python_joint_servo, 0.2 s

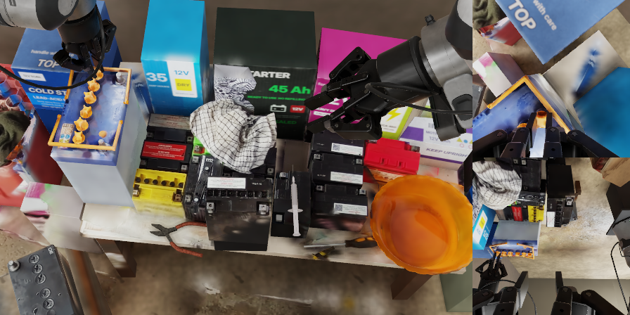R joints -4 -23 12 -131 56 106 78, 431 -99 433, 1 74 -67, -100 1 0, 36. L joints 11 28 -20 -89 10 116 -58, 684 297 228, 1 1 -100, 72 -69 0, 15. Camera 11 10 1049, 49 1 -87, 0 -100 -1
right.servo_j([-0.077, -0.401, 0.204, -2.290, 0.970, 1.854, 1.363])
right.gripper.move(0.036)
left.servo_j([0.199, 0.488, -0.341, -1.559, 0.182, 2.021, -1.008])
left.gripper.move(0.015)

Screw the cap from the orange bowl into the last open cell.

left.servo_j([0.249, 0.517, -0.403, -1.556, 0.216, 2.023, -0.564])
left.gripper.move(0.000)
